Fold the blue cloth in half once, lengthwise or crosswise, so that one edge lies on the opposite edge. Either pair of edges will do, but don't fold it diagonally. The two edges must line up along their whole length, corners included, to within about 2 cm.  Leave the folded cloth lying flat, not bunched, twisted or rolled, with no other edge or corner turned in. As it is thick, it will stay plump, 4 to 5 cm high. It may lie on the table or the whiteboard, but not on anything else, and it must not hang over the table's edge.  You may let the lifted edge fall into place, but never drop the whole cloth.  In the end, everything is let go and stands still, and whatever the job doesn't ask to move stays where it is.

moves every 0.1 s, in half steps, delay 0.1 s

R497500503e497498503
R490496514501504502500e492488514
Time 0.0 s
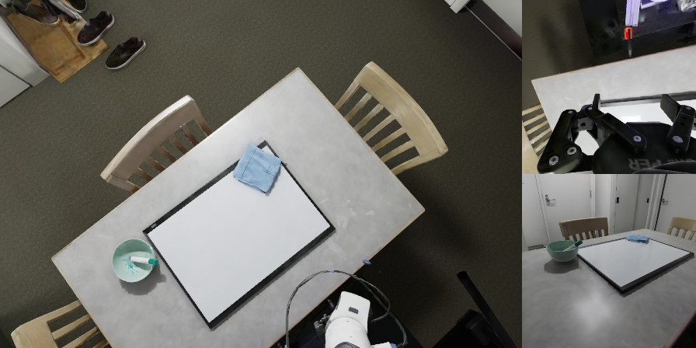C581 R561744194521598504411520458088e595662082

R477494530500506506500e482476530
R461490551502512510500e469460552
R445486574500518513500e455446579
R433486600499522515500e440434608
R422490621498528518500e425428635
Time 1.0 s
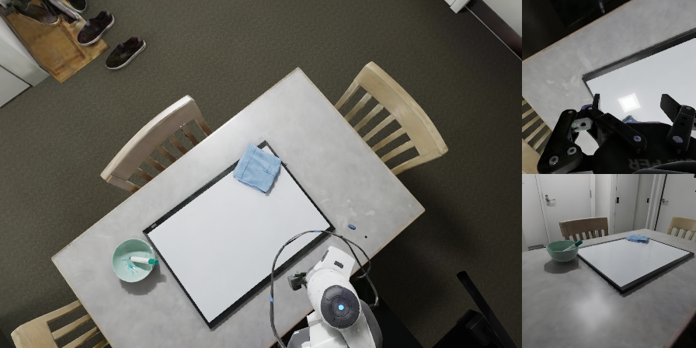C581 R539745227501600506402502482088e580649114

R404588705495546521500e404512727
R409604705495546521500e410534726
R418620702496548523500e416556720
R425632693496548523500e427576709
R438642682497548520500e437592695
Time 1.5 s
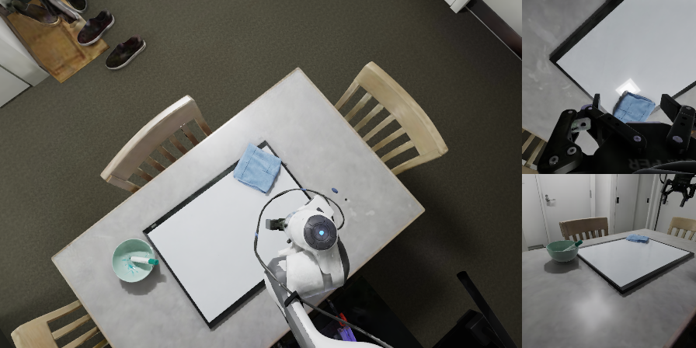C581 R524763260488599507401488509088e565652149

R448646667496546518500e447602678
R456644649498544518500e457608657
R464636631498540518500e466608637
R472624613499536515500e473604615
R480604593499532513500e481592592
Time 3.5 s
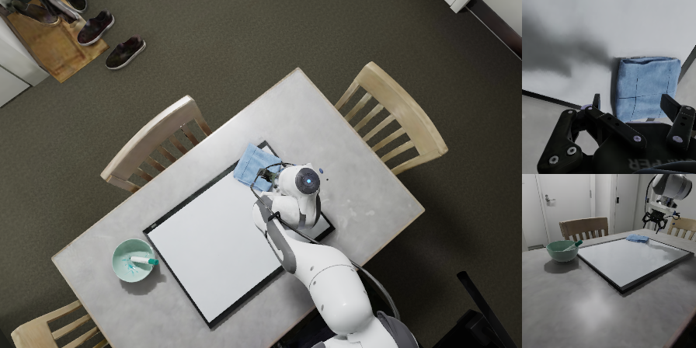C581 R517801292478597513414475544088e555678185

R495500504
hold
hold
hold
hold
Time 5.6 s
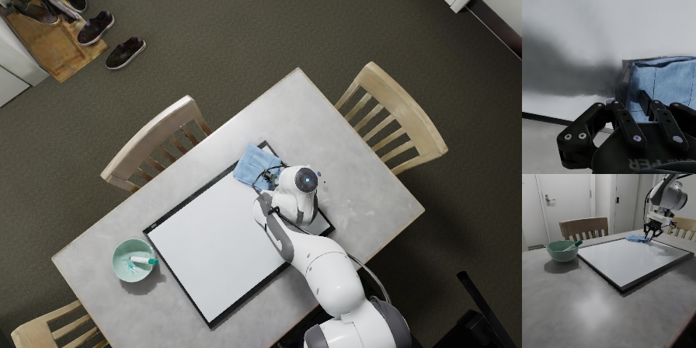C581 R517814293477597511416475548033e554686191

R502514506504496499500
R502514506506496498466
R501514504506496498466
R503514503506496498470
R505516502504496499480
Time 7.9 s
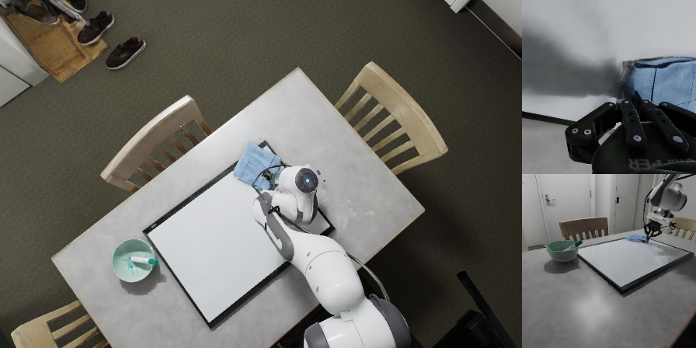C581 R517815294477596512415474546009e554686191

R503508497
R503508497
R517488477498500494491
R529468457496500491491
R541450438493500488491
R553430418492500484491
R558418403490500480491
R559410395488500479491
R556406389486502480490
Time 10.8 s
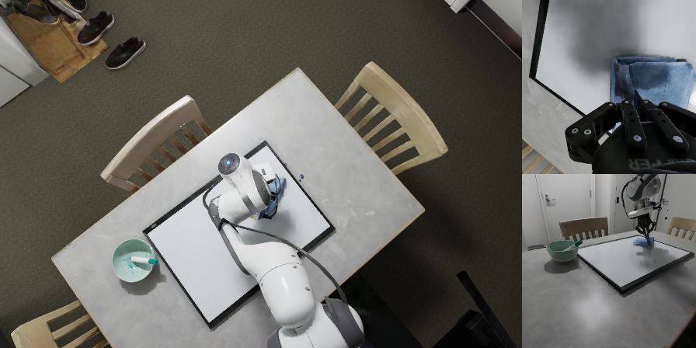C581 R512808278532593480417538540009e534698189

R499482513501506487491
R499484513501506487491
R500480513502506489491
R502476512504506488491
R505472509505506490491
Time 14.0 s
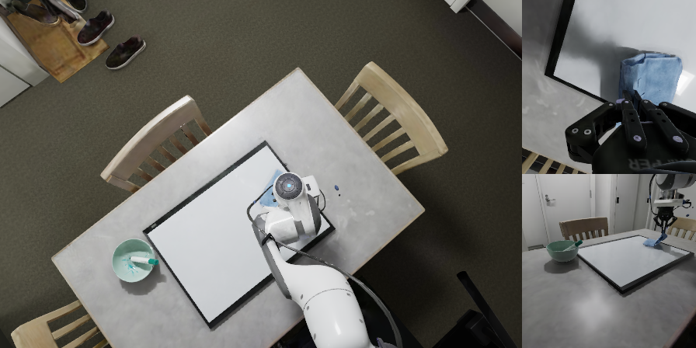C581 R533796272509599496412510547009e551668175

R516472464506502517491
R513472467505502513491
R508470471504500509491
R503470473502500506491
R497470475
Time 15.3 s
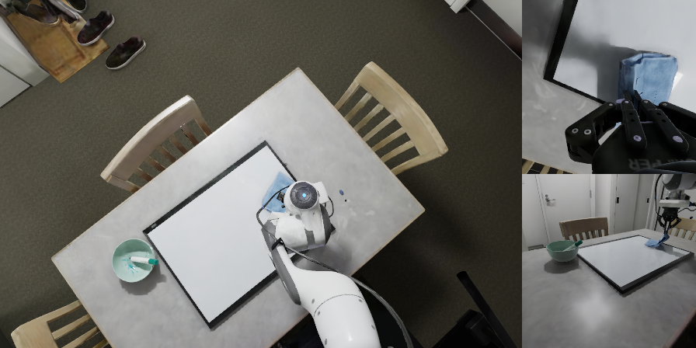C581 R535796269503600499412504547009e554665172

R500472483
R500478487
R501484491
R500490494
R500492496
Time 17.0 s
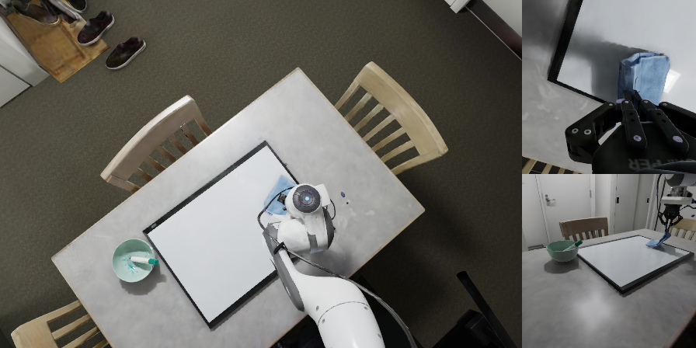C581 R535792267502600499412502547009e555663170

hold
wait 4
R484496508493500488491
R468492516487500477491
R447494531482502464491
R433502549479502457491
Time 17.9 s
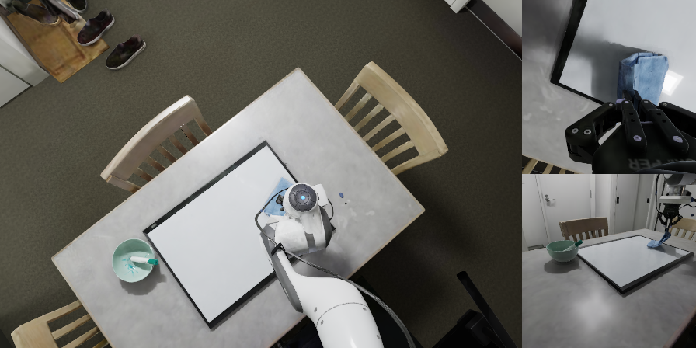C581 R532790266507600494412508546009e553665171

R425524562480502454491
R427544572482502453491
R452546565488502462491
R460554564492502467491
R469554559493502471491
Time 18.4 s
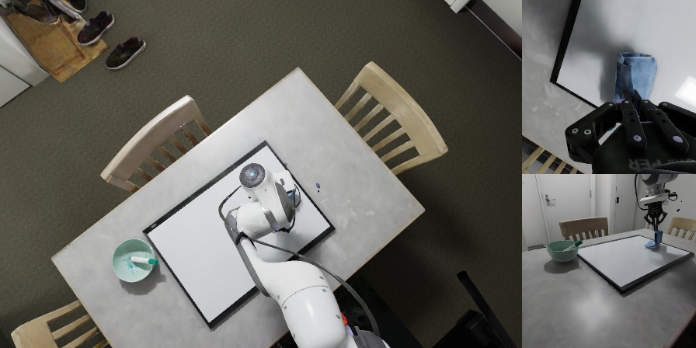C581 R518794271524596483415529543009e542678180

R470546556496502472491
R477534547497500475491
R483534541500500478491
R487534533502500482491
R492532529503502484491
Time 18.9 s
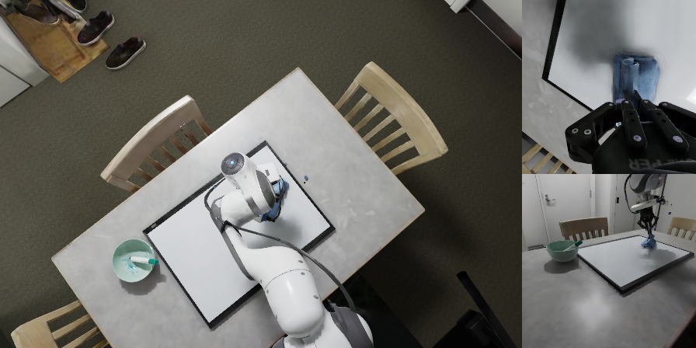C581 R513800276531593480417536542009e536691187

R495530526501502485491
R495528521501502485491
R495526521501500485491
R496528518501500487491
R496532517501500487491
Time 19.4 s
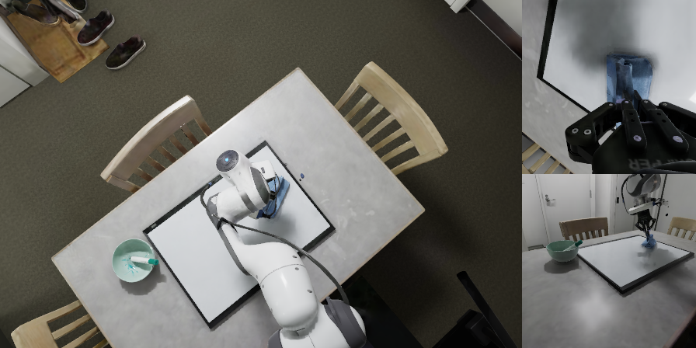C581 R511803278532592479418538542009e535697189

R499530515501500487491
R500528513501502487491
R504524509502502489491
R504516509502502489491
R504510509502502489491
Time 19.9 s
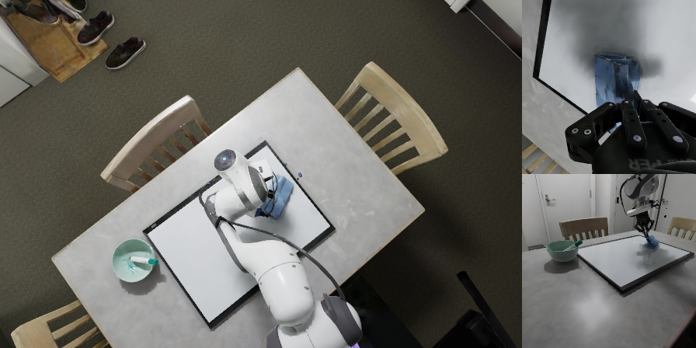C581 R511806279533592479418539542009e534700190

R504508509502502489491
R504508509502502489491
R504508509502502489491
R504510509502500489491
R505510509503500490491
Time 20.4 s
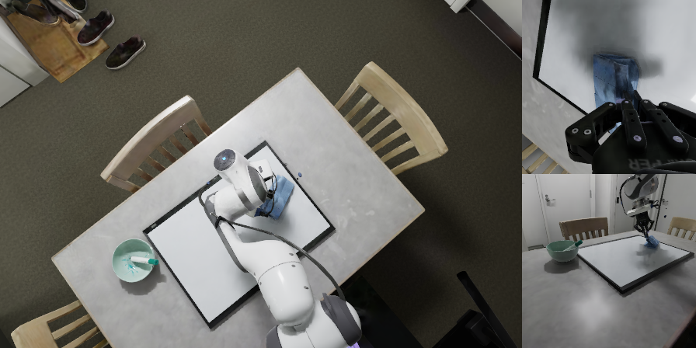C581 R511805279533592479418539542009e534701190

R505510509503500490491
R505508509503500490491
R505508509503500490491
R505508509503500490491
R496508512503500492514
R489508517506500493512
R482506520507502497519
R478504521510502503510
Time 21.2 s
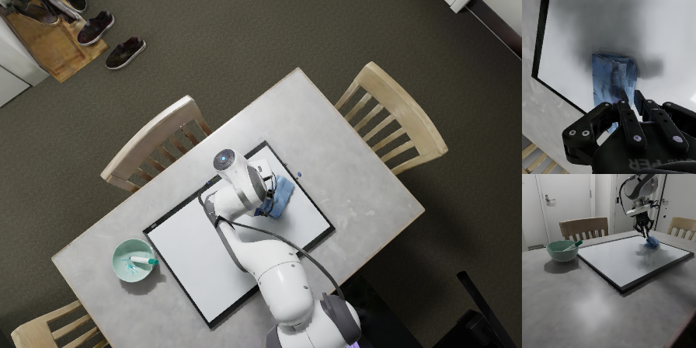C581 R510805280533592480418539542022e534700190

R477484519514502514514
R477462517517502523507
R489426504521502533515
R503394486519502540508
R509410473511500530507
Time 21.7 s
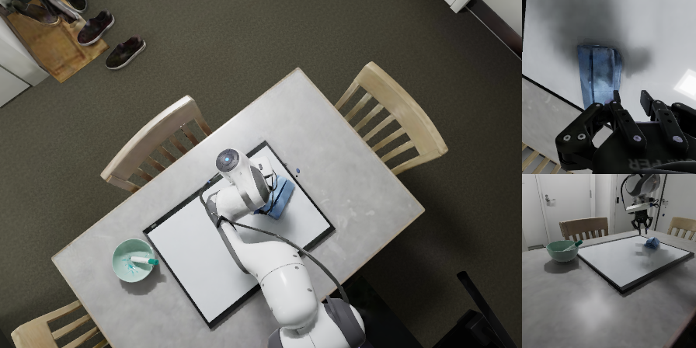C581 R506799287521597491415523547045e536694188

R512440463505498519500
R506476464502498510500
R497504469
R496516478
R496514484
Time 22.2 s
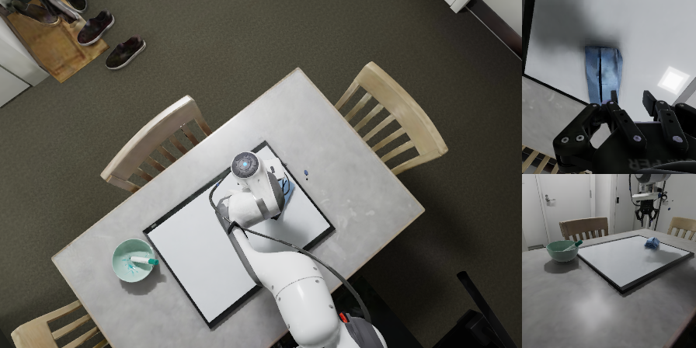C581 R508790283513599494413515548044e541682183

R498508490
R497504493
R497502493
R497500493
R497500493
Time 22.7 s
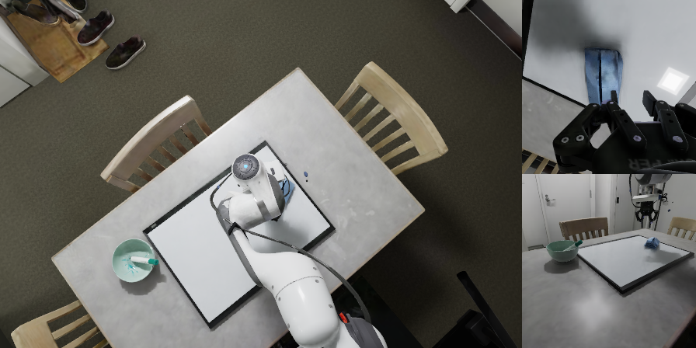C581 R508791283513599494413514548044e541681183

R498498494
R498500494
R499500496
R499500496
R497500497
R497500497
R497500497
R497500497
R497500497
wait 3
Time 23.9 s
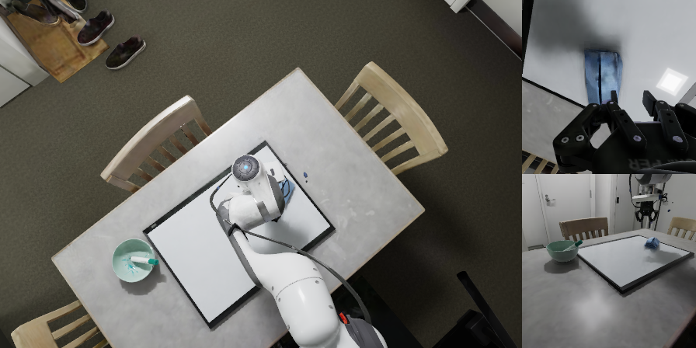C581 R507791282512599494413514547044e541681182

hold
hold
hold
hold
hold
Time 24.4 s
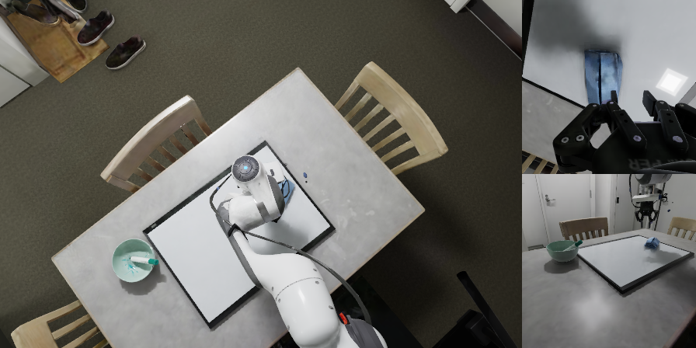C581 R507791282512599494413514547044e541681182

hold
hold
hold
hold
hold
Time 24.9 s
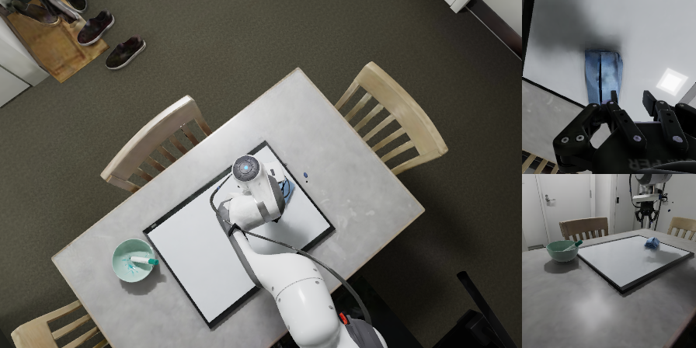C581 R507791282512599494413514547044e541681182

hold
hold
hold
hold
hold
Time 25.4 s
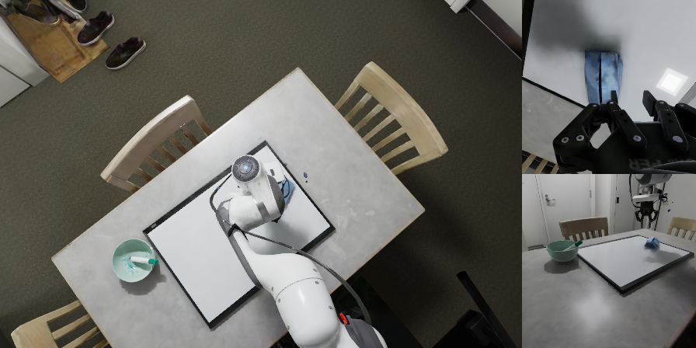C581 R507791282513599494413514547044e541681182

done
